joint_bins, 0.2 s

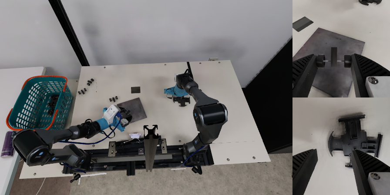R joints 6 92 -58 -4 50 15, 321 -253 196, 19 -2 -98, -9 -100 1, 55. L joints -42 75 -13 16 -26 -10, 220 49 210, 55 -65 -52, -76 -65 0, 50. Camera -172 -49 1061, 50 -2 -86, -5 -100 -1

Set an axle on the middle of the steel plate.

108 133 127 139 125 86 150 128 127 128 129 129 127 106
